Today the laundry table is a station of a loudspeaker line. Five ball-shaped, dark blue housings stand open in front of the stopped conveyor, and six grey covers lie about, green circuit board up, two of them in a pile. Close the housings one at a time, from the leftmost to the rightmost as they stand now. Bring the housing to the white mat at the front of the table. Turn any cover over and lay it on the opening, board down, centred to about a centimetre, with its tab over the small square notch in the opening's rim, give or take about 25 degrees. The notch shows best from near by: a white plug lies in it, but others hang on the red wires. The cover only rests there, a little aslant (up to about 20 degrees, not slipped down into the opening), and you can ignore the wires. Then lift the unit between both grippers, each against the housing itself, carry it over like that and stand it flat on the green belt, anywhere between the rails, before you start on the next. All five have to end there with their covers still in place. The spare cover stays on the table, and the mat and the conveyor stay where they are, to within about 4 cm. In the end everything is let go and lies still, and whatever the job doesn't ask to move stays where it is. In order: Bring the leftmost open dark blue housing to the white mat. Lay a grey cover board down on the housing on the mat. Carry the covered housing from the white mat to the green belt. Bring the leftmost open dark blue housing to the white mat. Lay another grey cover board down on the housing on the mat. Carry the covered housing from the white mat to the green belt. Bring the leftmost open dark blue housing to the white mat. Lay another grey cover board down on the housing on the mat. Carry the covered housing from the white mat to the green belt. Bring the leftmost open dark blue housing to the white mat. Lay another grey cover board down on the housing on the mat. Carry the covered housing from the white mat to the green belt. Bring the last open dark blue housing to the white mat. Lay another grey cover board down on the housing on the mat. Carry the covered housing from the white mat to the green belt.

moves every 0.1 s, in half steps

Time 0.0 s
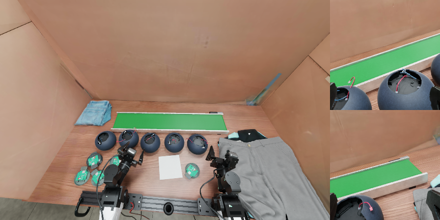C549 R571665324518505598597518481094 L456667329536506593591522464094

R498502498496500500500 L494500502498498498500
R494506497494502502500 L490502505494496497500
R485508493488504505500 L477504512485492491500
R479504488485510509500 L465502517479488484500
R481498484479518514500 L455490520474484478500
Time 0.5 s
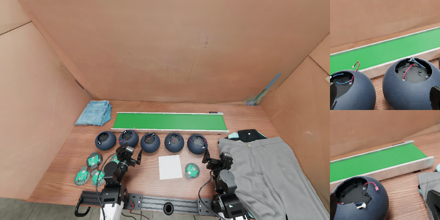C549 R565673323514520597597516483094 L451673331529517594594514469094

R486484479479526516500 L456472522476484474500
R492482479479532518481 L454468524474484472460
R494482480482536520481 L452476526471484470460
R491480483484536523490 L452476526471484470470
R485480485486536527500 L452476528472484472488
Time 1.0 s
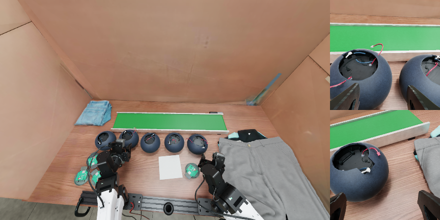C549 R559680317522548585595510470075 L439674335518537591598490485046

R477480490488534529500 L452474530474484472494
R469482493489532531500 L448474532474484474500
R463486495487530533500 L447474533474482474500
R457490495485528533500 L447474535476482476500
R449498494481526534500 L445472537476480476500
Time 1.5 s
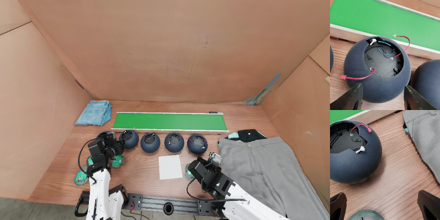C549 R555682313531566569588509453075 L428675340514557581596471504043

R443504491477524532500 L443474537476480476500
R441508489475522532500 L439474537476478476500
R441510487475520532500 L439478537474478478500
R441514485472518530500 L435474540474478480500
R439514485470518529500 L433478540474476480500
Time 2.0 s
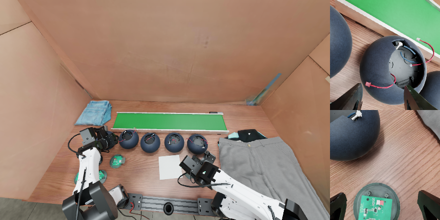C549 R548687309530581551580507441075 L419677344516573566587458525043

R438514483468518527500 L431482538472474480500
R438514483466516527500 L429484538472474480500
R440516483466516527500 L427484540472474482500
R440516483466516525500 L427488540472474482500
R451510486474514520500 L431492536473476484500
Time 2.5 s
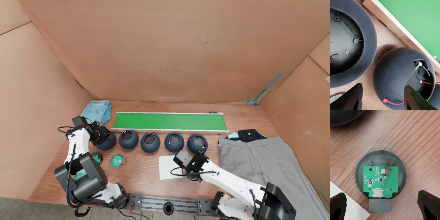C549 R538693304523594525574500433075 L406678350522586546573454551043

R459504493479512518500 L437496533477478486500
R468498497487510515500 L446496529483480489500
R474494502493508511500 L454496526487482491500
R480492506497506508500 L462496521489486493500
R485490509499504506500 L465496519492488495500
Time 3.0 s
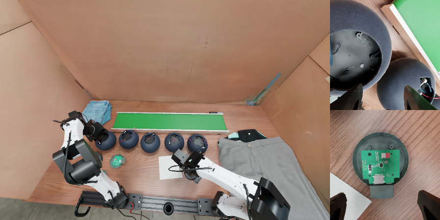C549 R535695302519597516571498430075 L399679354526590535563457565043

R485488511500504506500 L467498517492490497500
R487488511 L469498515494490497500
R487488511 L469498515494490497500
R491492509 L469498515494490497500
R497496506 L475496514496492498500
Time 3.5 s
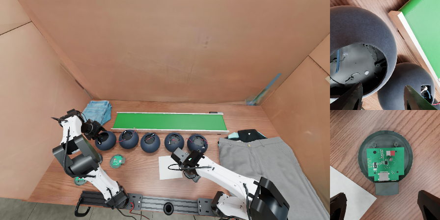C549 R533694303517597516570499429075 L396680356528591530558459570043

R498498502 L481496512
L485494507
L485492507
L485492507
L487494507
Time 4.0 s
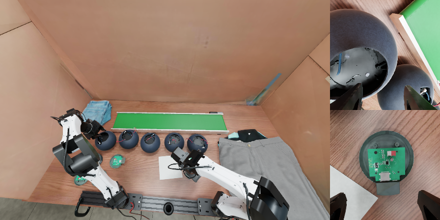C549 R533693304517597516570500429075 L395680356527591530558460571043

L488496505
L494498502
L496500502
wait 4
R506516503 L511510507
R514532505500496500500 L521522514
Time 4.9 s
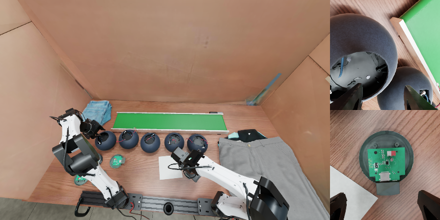C549 R533693303517597516570500428075 L394680357527591530557459572043

R527560506498494498500 L528538518
R540584501496492494500 L535554513
R538572495493490493500 L535548507496502496500
R531554489493492491500 L528534502496502496500
R521540492496492494500 L522522498496502496500
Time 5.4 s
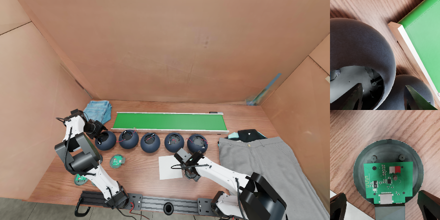C549 R536704306515597517570502429075 L395685360525591532556459572043

R519530492496494494500 L520518498
R519522490496496494500 L518516499
R517516491496496496500 L518518499
R515516491496496496500 L520518498
R515516491496496496500 L516514499
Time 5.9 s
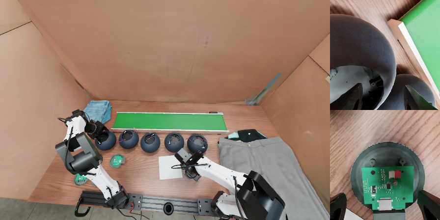C549 R537706307516597517571500430075 L397686360526591531556459572043

R513516489498496496500 L510508499
R511512491
R506506496
R504510500 L504510504
R504520504 L507522507
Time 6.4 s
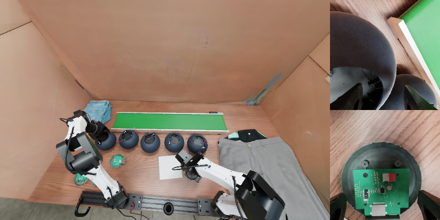C549 R538708306517597516572499431075 L397687360527591531556459572043

R506530503 L511530509
R508534501 L511536509
R508524499 L508524503498500498489
R508518497 L504514500498500498489
R508518497498500496471 L506512500498500498485
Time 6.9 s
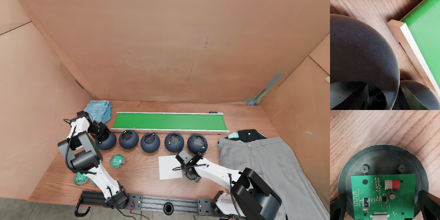C549 R538711306516597517572500431068 L398692361525592531556460572030

R510518497498500496471 L508510501500502496490
R506512498498502498486 L508508501500502496495
R508512495498502498491 L508506501
R506512496498500498491 L508506501
R506512496498500498491 L506506501
R508512495 L506506500500502496488
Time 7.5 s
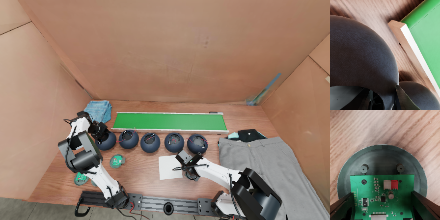C549 R538711306516597517572500431056 L399692362526591532556459572020

R508512495 L506506500498502498488
R508512495 L502504496498500500494
R508512495 L493504493
R508512495 L493504493
R508512495 L495504492
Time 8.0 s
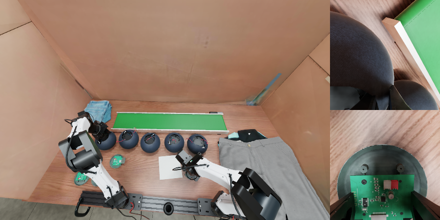C549 R538711306516597517572500431056 L400692363528590532556457571013

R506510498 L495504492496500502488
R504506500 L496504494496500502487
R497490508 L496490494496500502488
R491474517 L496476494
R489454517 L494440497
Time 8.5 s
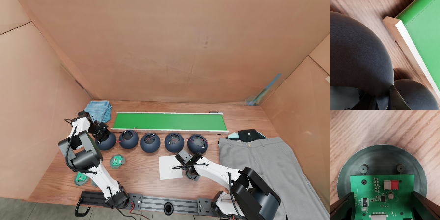C549 R539710306518597514572497431056 L400692361529591529556459572013

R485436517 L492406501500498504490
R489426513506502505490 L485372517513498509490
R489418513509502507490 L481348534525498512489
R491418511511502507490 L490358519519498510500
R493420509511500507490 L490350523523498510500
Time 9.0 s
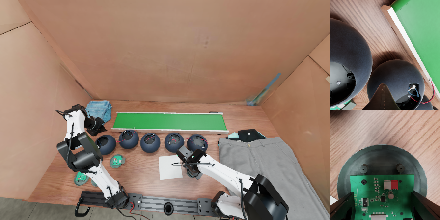C549 R540698305520597512572494431056 L400676360529593525556463574000

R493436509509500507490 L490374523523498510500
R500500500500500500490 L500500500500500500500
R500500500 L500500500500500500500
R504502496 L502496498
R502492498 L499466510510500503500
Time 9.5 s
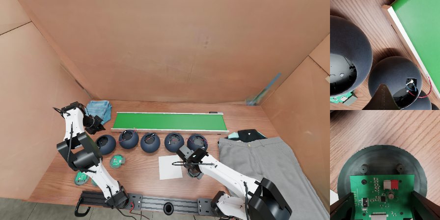C549 R540696305520597513572494431056 L399674359528593523556465575000

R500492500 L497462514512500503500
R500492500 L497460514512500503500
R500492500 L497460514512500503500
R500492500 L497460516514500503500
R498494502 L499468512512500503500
